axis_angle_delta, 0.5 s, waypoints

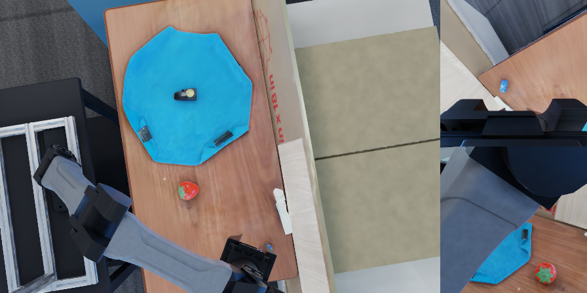R 390 -224 81, 10 5 -99, -87 49 -6, 48. Camera 347 -86 1052, 1 7 -100, 99 -16 0

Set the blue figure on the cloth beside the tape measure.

position: 1.6 -3.9 0.1; rotation: 0.29 -0.25 -0.92 11.7; gripper: 4.8
